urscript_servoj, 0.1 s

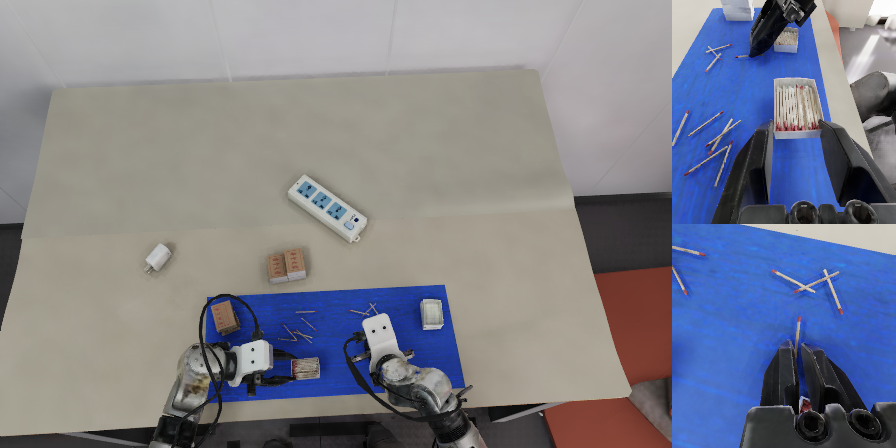R joints -26 -20 20 -17 60 69 -40, 301 -55 14, 62 22 -76, 33 -94 0, 6. L joints -16 46 -12 2 -19 9 -75, 242 90 55, 5 -88 -48, -100 -6 1, 31. Camera 60 19 1020, 44 -1 -90, 0 -100 1
servoj([-0.4541, -0.3544, 0.3555, -0.2900, 1.0547, 1.2007, -0.7001]) # right
rq_move(236) # right
servoj([-0.2757, 0.8006, -0.2062, 0.0343, -0.3259, 0.1527, -1.3165]) # left
rq_move(157) # left

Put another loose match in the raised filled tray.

servoj([-0.4423, -0.3582, 0.3638, -0.2846, 1.0522, 1.2003, -0.7006]) # right
rq_move(255) # right
rq_move(161) # left
